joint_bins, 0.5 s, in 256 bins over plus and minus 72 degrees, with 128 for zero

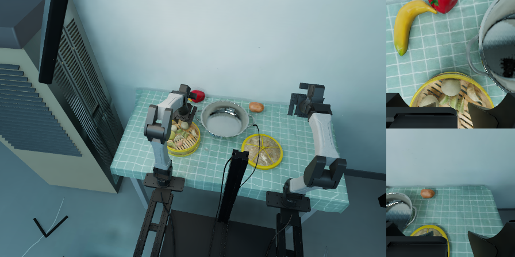R joints 0 73 76 -43 1 0, 342 -297 266, 76 -1 -66, -1 -100 0, 74. L joints -6 94 67 -44 2 4, 322 262 95, 32 -6 -94, -18 -98 0, 67. Camera -490 57 1155, 59 11 -80, 17 -99 -1

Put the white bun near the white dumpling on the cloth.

128 128 128 128 128 128 255 128 134 125 137 128 128 230
